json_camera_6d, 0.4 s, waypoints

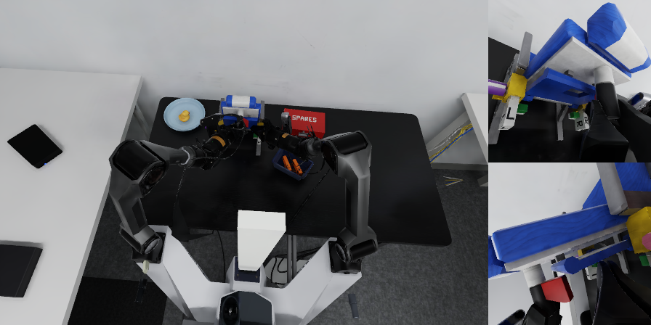R 39 -129 1009, -73 -40 55, 22 62 75, 0. L -19 -130 940, 49 -53 70, 77 -11 -63, 22. Camera 988, 2 -46 -89
{"right": {"position": [0.039, -0.129, 1.009], "rotation": [0.645, -0.671, 0.366, 0.220, 0.622, 0.752], "gripper": 0.000}, "left": {"position": [-0.019, -0.130, 0.940], "rotation": [-0.409, -0.841, -0.353, 0.772, -0.114, -0.625], "gripper": 0.022}}

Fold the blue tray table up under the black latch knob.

{"right": {"position": [0.042, -0.132, 1.008], "rotation": [0.646, -0.670, 0.366, 0.219, 0.622, 0.751], "gripper": 0.000}, "left": {"position": [-0.018, -0.130, 0.941], "rotation": [-0.194, -0.863, -0.467, 0.939, -0.027, -0.342], "gripper": 0.012}}
